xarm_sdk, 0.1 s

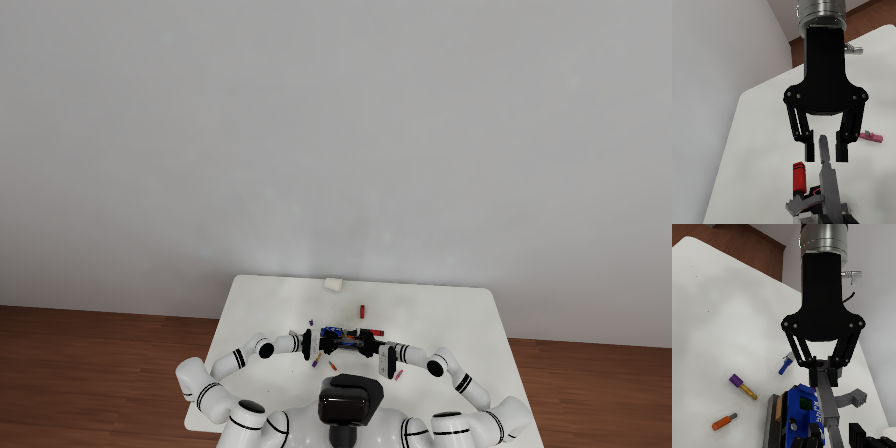R 306 -48 224, 34 74 -58, 87 0 50, 27. L 314 27 210, 34 -74 -59, -86 0 -50, 14. Camera -51 22 1338, 66 3 -75, 4 -100 0
right.set_servo_cartesian([305.6, -48.1, 223.7, 139.4, -39.8, 118.5])
right.set_gripper_position(371)
left.set_servo_cartesian([314.1, 27.0, 209.9, -139.5, -39.4, -118.7])
left.set_gripper_position(190)

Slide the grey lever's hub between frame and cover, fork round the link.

right.set_servo_cartesian([304.7, -36.9, 224.9, 138.9, -39.7, 119.3])
right.set_gripper_position(384)
left.set_gripper_position(0)
